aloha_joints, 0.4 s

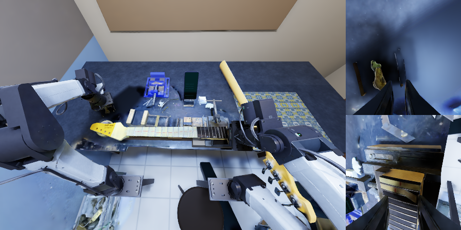R joints 9 51 42 -57 4 99, 202 -228 124, 40 0 -92, -92 0 -40, 37. L joints 19 105 69 -32 -2 -6, 388 390 55, 33 15 -93, 43 -91 1, 18. Camera 35 0 570, 49 3 -87, 3 -100 -2
[0.332, 1.839, 1.210, -0.564, -0.034, -0.101, 0.18, 0.164, 0.898, 0.729, -0.996, 0.071, 1.726, 0.37]

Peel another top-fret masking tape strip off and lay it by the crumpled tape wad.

[0.347, 1.609, 1.107, -0.516, 0.105, 0.104, 0.24, 0.136, 0.886, 0.755, -1.007, 0.053, 1.701, 0.38]
